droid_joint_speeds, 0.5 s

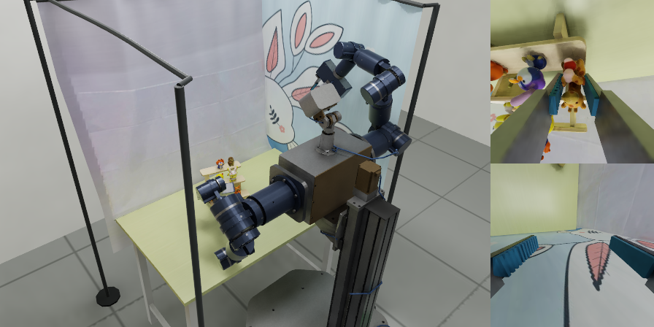R joints -73 -121 84 -113 39 -58 69, 378 -398 491, 55 1 -84, 84 1 55, 92. L joints 56 106 92 80 -1 -73 19, 534 110 83, 62 -29 -73, 42 91 0, 24. Camera -773 1010 1345, 63 -53 -56, -64 -77 0

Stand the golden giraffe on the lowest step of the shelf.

[0.00, 0.00, 0.00, 0.00, 0.00, 0.00, 0.00, 0.00, 0.02, -0.01, 0.00, -0.04, 0.00, 0.06, -0.01, 0.63]
